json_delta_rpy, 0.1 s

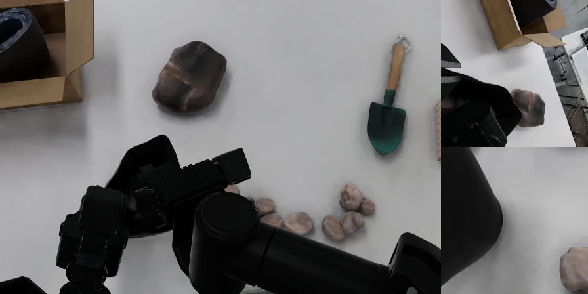R 455 158 59, 16 42 -89, -90 -31 -31, 39. L 434 197 152, 76 0 -65, -19 -95 -23, 9. Camera 217 37 1031, 31 -1 -95, -4 -100 0

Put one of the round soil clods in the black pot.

{"right": {"rotation": {"roll": -0.1, "pitch": 0.1, "yaw": -0.3}, "grip": 0.51}, "left": {"grip": 0.00}}
